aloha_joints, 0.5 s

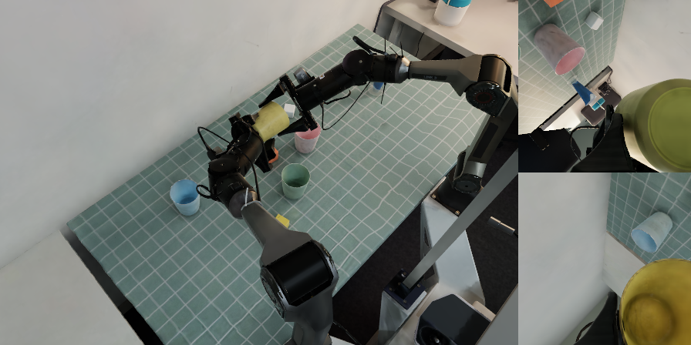R joints 23 97 -76 62 37 48, 395 -5 245, 40 76 -51, -73 -6 -68, 73. L joints -13 94 -68 -78 46 -33, 387 45 251, 41 -83 -38, 73 4 69, 63. Camera -30 456 985, 39 -38 -84, -69 -72 0
[-0.224, 1.641, -1.185, -1.363, 0.811, -0.582, 0.63, 0.399, 1.698, -1.332, 1.088, 0.640, 0.844, 0.73]

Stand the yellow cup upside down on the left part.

[-0.215, 1.639, -1.179, -1.364, 0.807, -0.571, 0.56, 0.399, 1.694, -1.332, 1.088, 0.637, 0.844, 0.95]
